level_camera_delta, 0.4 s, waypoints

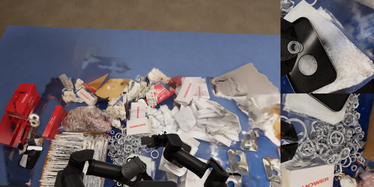R 63 1378 372, -37 92 12, -7 -16 99, 5. L -18 1389 210, -6 100 7, -79 0 -61, 30. Camera 1527, 1 87 49, 100 -1 0

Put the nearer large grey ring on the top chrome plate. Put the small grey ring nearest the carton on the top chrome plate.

R499500500500500500495 L499506498500500500490
